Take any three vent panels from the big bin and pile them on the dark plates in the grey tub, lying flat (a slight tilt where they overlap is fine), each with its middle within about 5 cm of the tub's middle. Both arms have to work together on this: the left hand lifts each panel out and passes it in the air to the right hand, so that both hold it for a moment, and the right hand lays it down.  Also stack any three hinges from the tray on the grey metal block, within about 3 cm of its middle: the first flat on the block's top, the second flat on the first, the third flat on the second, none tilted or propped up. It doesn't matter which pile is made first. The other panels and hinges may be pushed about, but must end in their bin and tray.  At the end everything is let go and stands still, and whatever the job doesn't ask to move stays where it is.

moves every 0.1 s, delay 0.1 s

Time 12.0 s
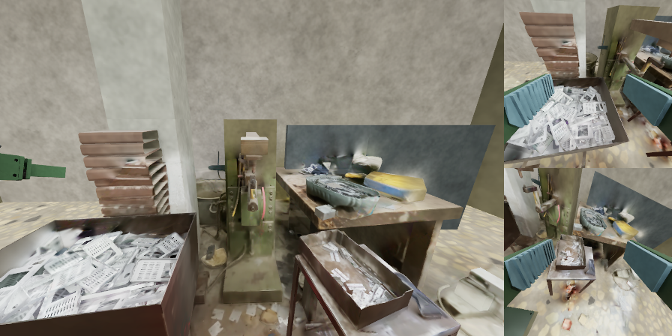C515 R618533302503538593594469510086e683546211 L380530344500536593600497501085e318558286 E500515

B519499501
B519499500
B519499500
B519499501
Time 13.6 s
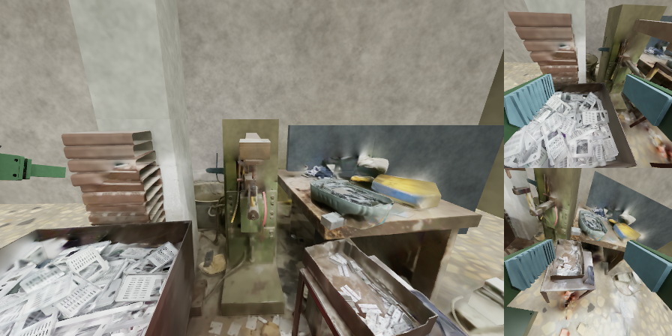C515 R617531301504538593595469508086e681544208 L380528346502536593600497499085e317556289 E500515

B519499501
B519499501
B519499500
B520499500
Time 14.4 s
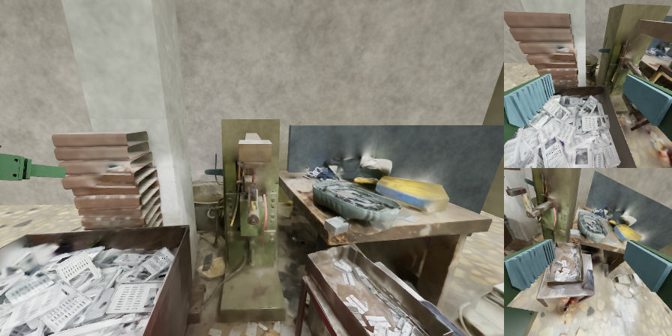C515 R618530304503538593594469510086e684543212 L381527346500536593600497501085e319555288 E500515

B519499500
B519499501
B520499501
B520499500
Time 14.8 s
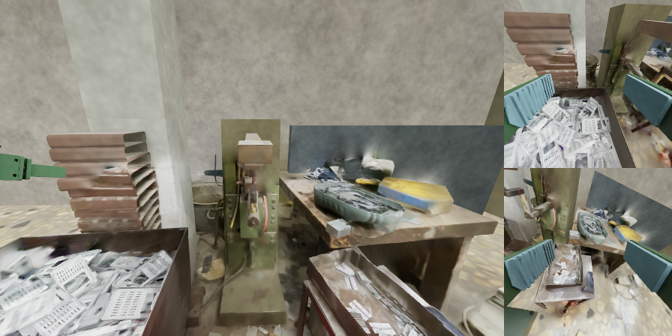C516 R620532302503538593594469510086e686545211 L382529343500536593600497501085e321557285 E500515

B520499500
B520499501
B519499501
B519499500
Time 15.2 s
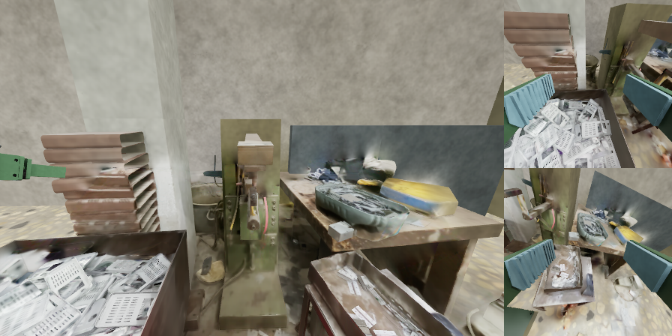C516 R620533303502538593594469511086e686546212 L382530343499536593600497502085e321558284 E500515

B519499500
B519499501
B520499501
B520499500
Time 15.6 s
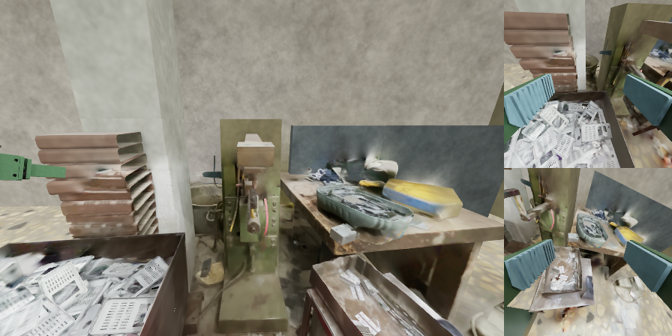C516 R620534304503538593594469509086e685547212 L382531346500536593600497501085e320559288 E500515

B520499500
B520499501
B519499501
B519499500
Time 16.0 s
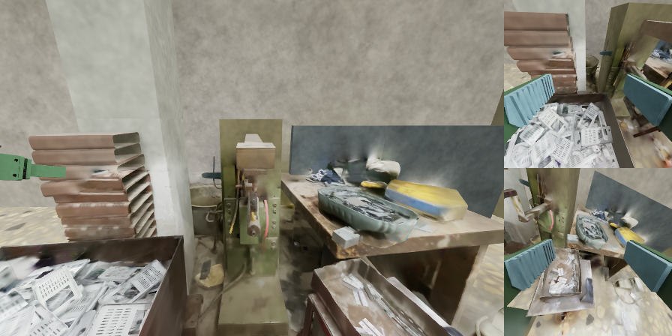C515 R618535305502538593594469511086e684549214 L380532345499536593600497502085e319561286 E500515

B519499500
B520499501
B520499501
B520499500
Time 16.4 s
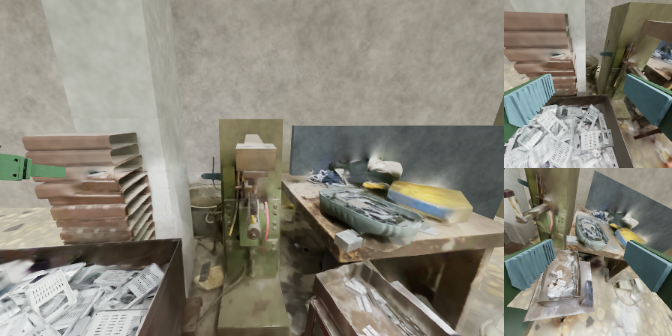C515 R620532303503538593594469510086e686545212 L382529344500536593600497501085e321557285 E500515

B520499500
B519499501
B519499501
B514499500
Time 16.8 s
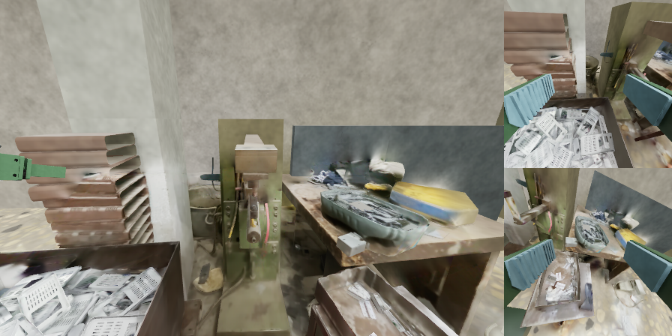C515 R620530300503538593594469510086e686543209 L382527341500536593600497501085e320555283 E500515

B510499500
B505500500
hold
hold
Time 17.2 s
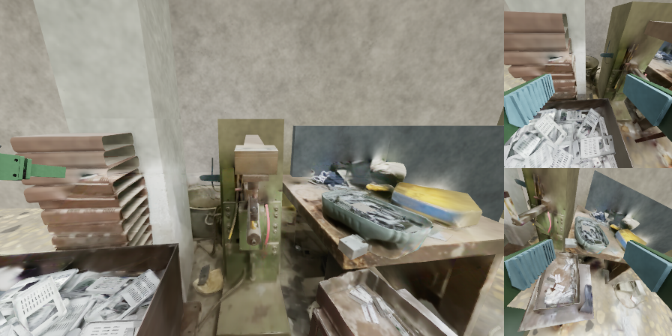C515 R621531306503538593594469510086e687544214 L383528348500536593600497501085e322556290 E500516

hold
E500674
E500674
E500632
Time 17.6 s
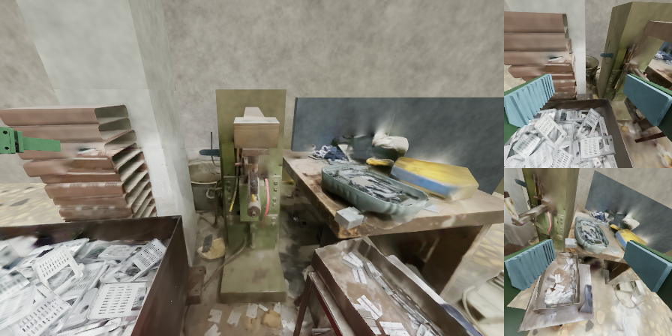C523 R621531303502538593594469511086e687544212 L383528342499536593600497502085e321556284 E500527

E500561
E500515
hold
hold
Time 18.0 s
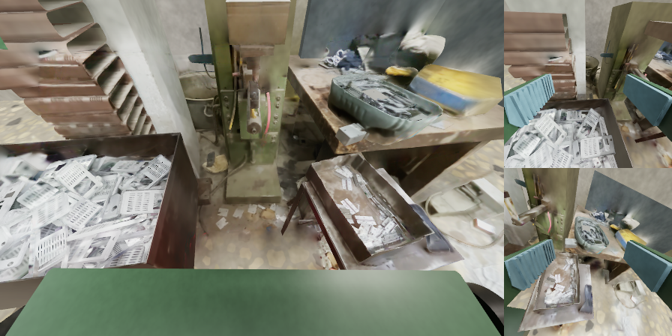C550 R619522299503538593594469510086e685535208 L381519340500536593600497501085e320548282 E500550

R496502508500499500470 L502506501497503501465
R491505516501497501470 L503512502495506502465
R483510528501495502484 L505521504491510504480
R477513538501493502500 L508529505487513506500
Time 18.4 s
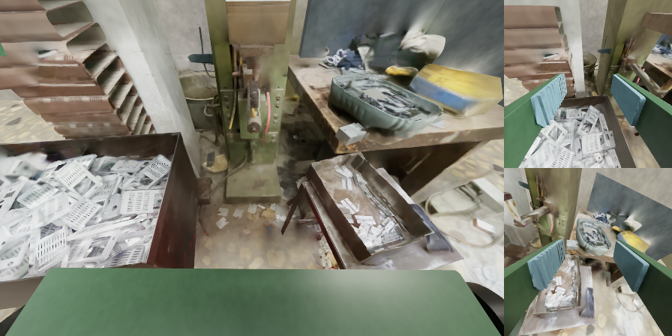C550 R616523304499537593594470513059e685534209 L383523340505541591600500494054e319550281 E500550

R473517546501492502500 L510535507484516506500
R471518550501491503500 L510539507482517507500
R470520551501491503500 L510540507482517507500
R470520551501491503500 L511539507482518507500
